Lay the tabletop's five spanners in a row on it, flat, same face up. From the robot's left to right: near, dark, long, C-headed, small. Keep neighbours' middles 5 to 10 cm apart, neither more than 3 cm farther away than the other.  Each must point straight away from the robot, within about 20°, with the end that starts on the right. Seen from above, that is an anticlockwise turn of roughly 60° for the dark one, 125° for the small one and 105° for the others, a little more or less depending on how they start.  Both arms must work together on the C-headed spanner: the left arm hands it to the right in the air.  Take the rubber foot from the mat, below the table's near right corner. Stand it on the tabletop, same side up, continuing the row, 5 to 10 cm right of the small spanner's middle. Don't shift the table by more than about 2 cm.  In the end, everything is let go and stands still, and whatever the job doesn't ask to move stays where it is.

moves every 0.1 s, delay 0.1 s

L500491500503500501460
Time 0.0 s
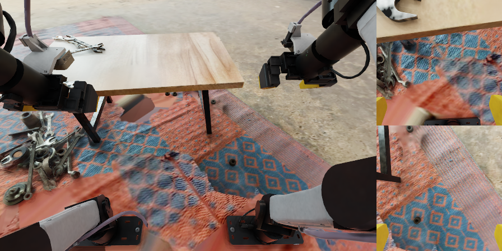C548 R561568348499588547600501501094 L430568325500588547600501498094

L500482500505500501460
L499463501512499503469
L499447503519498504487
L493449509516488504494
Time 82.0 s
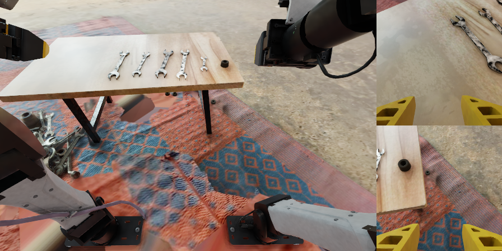C548 R543545341506566575600500492037 L412545353530558576591507459041

hold
hold
hold
hold
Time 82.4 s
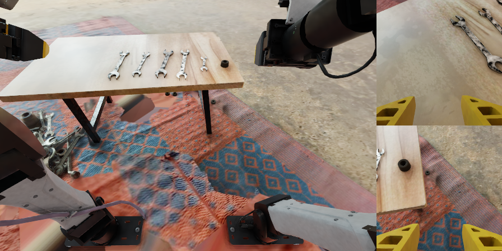C548 R543545341506566575600500492037 L412545353530558576591507459041

done
